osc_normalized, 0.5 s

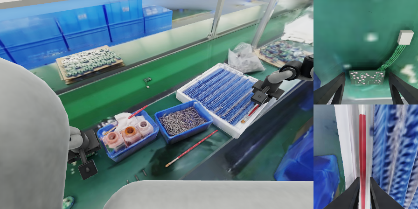R 552 -388 46, -1 0 -100, 75 67 -1, 14. L 332 317 13, 18 10 -98, -52 85 0, 60. Base. Camera 63 60 539, 70 1 -71, 1 -100 0

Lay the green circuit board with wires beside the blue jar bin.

[-0.017, -0.021, 0.126, -0.011, 0.010, 0.004, 0.37, -0.003, -0.005, 0.128, -0.008, -0.006, -0.001, -0.33, 0.000, 0.000, 0.002]
